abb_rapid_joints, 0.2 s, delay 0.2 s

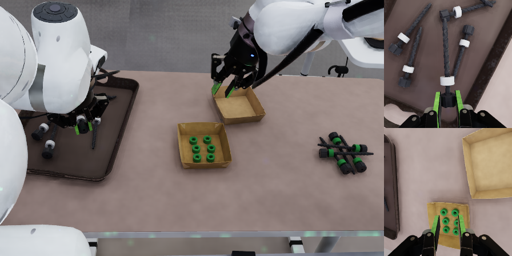R joints 19 10 22 -111 10 137 35, 505 26 140, 8 32 -94, -1 -95 -32, 34. L joints 1 -30 -10 -161 -4 147 -25, 412 365 96, 26 2 -97, 36 -93 8, 25. Camera -256 197 709, 73 -10 -67, -7 -99 8
T_ROB_R: MoveAbsJ [18.5,10.4,21.7,-110.6,10.0,136.9,35.1], vmax, fine, tool0;
T_ROB_R: g_MoveTo 33.6;
T_ROB_L: MoveAbsJ [1.2,-30.2,-10.4,-161.2,-3.5,146.6,-25.3], vmax, fine, tool0;
T_ROB_L: g_MoveTo 25.4;

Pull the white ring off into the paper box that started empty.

T_ROB_R: MoveAbsJ [18.9,13.7,22.0,-105.9,13.3,134.2,39.3], vmax, fine, tool0;
T_ROB_R: g_MoveTo 33.8;
T_ROB_L: MoveAbsJ [-10.2,-23.7,2.1,-153.2,-15.6,141.1,-2.2], vmax, fine, tool0;
T_ROB_L: g_MoveTo 0.0;
